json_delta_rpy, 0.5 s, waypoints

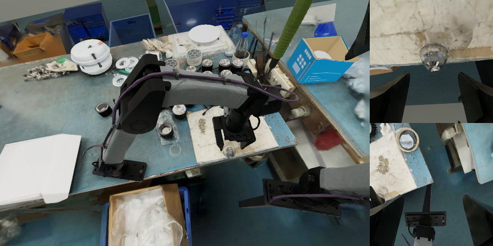R 275 -355 329, 51 -1 -86, -3 -100 0, 87. L 130 -91 54, 0 2 -100, 21 -98 -2, 71. Camera -89 0 571, 49 15 -86, 16 -98 -8

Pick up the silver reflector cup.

{"left": {"position": {"x": 5.1, "y": 0.4, "z": -39.3}, "rotation": {"roll": -0.3, "pitch": -0.3, "yaw": -0.1}, "grip": 0.80}}
